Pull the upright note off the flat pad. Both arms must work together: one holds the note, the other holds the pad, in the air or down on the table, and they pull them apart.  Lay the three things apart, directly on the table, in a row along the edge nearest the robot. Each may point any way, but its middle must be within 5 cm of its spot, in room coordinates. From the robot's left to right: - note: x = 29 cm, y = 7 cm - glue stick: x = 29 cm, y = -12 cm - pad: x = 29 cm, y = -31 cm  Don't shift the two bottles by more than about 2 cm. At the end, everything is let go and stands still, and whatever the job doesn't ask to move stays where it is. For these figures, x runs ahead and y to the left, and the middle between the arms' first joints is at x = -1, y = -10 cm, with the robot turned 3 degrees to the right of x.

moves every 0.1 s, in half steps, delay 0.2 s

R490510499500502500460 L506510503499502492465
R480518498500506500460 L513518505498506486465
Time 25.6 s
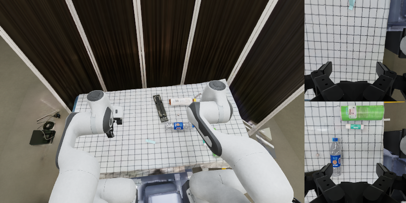C555 R564715361499600500504500400085e571630243 L437715352499600501509501400085e447630233

R458538494500508500460 L527540513496508477466
R437560491500510500475 L540560518495512471481
R433564489498510502491 L542568521493512471500
R427572488498510502500 L546578523493512473500
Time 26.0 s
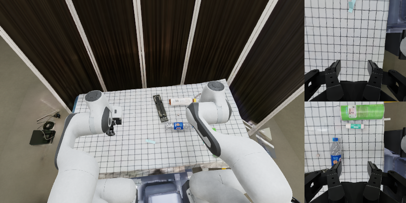C555 R562716361500600500502500400047e571630243 L438716352504600501507501400052e446630234

R425574488498510502500 L550580525493510473500
R421576490498510502500 L551580528493510473500
R419580487498510502500 L554582526493512473500
R417582487496510502500 L552584526493512473500
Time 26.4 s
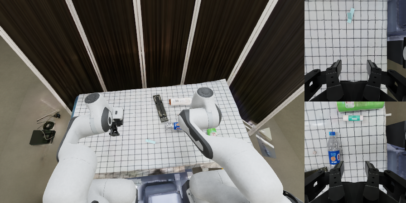C555 R553725360501600501498501400042e570629245 L444725355516599499502498400050e443627241

R419580487496510504500 L552582524493512473500
R419582489496512504500 L550584523493510473500
R419582489496512504500 L550584523493510473500
R421582490496512502500 L548582523493510475500
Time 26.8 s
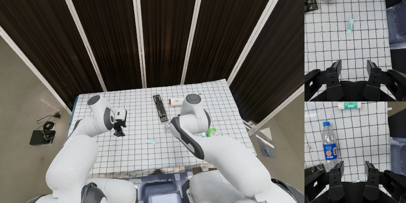C555 R542734359501600501493501400042e569627250 L451735358529596495497496400050e440624252

R419582487496510502500 L548582525493510475500
R419582487496510502500 L547582527493510475500
R419582487496510504500 L547580531495510475500
R419582487496512504500 L547582531494512477500
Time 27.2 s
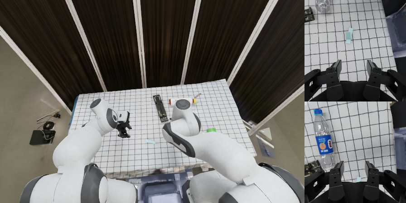C555 R532744358501600502488502401042e566624259 L458745359541591492491495401050e439622265

R417582487496512504500 L545584531494512477500
R417580489494512503500 L545584529494510479500
R414580491494512503500 L545584527492510477500
R420576496494510503500 L544580523492510479500
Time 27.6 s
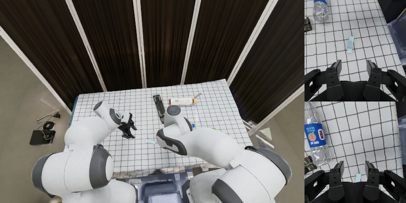C555 R522755357501600502484503401042e563622270 L465754361552585488486495401050e441622279

R430570499496508502500 L542570519492510479500
R445558502496506500500 L535558516494510483500
R455550503496506500500 L533546514494510481500
R463540506496506500500 L531538511496508481500
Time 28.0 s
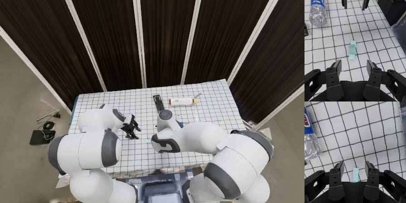C555 R511764355499600501479501402042e558622283 L471763363559579484481494402050e444625294

R469536507 L529532509496508481500
R473532505498504500500 L525530507496506483500
R475528505 L521528506496506485500
R479526504498504500500 L519526508497504488500
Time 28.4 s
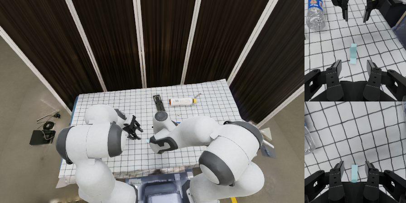C555 R506768356499600500476500403042e556624291 L474768364564575480477494403050e446628302

R479526504498504498500 L519524506498504484500
R479526504498506498500 L520524504496506481500
R481526504 L518522504496506479500
R484522502 L512522505496504483500
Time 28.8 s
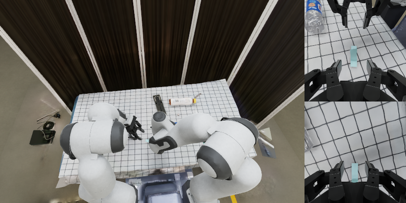C555 R504770356500600500474500404042e556624295 L476769364567571478474494404050e447630306

R488518501 L509518507497502488500
R490514501 L507516507499500492500
R492512501 L509512507499500494500
R494510501 L509510507499500494500
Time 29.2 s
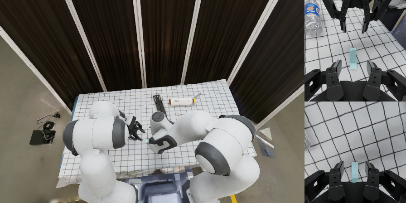C555 R503772356500600500472500404042e555625298 L477771364570568476472495404050e447632309

R496508500 L506510505
R498506500 L502510504
L500506502
hold
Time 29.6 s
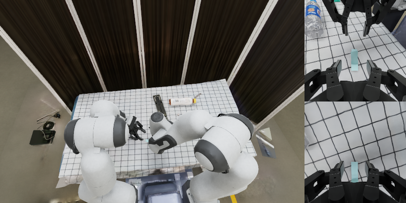C555 R502773356500600500472500404042e555626300 L478772364571566476472495404050e447633311

hold
R502496502 L502496500
R504498500 L500496498
R504498500 L500496498
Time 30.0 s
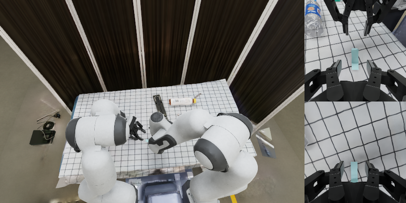C555 R502774356500600499472499404042e554626301 L478773365572565475472495404050e448634313

R504498500 L500496498
R504498500 L500496498
R504498500 L500496498
L500496498
L500496498
R498504500 L507500495
R496512502 L513504491
R485528504 L530520485500498500500
R473544505500498502500 L541534478
R474544503 L532536479
R466544502 L528544481502498504500
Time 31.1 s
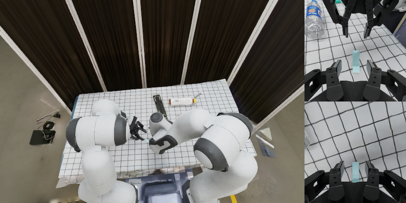C555 R502774357501600501473501404042e554626302 L480773364573564476472495404050e448634313

R463542504 L524546484501498506500
R465532506 L519544488501498506500
R467526505498498502500 L515540488501500506500
R476518501 L507532491501500506484
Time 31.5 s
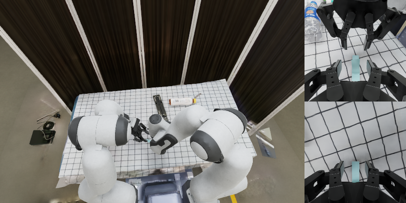C555 R499779358500600501473501404042e553629308 L486775362574563477474495404050e449634314

R482512500 L501528492501502506484
R486508501 L499524494501502506485
R488506501 L496522496501502506500
R488506499 L496522496501502506500
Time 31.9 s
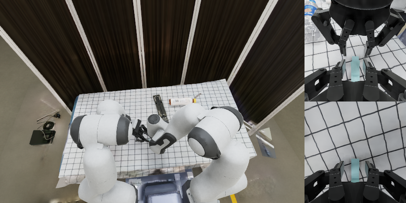C555 R497781358500600500474500403042e552630311 L487777362574563477475495403035e450635315

R490506499 L496522496501502506500
R492506499 L499518494499502506500
R496506500 L500514496
L500508498
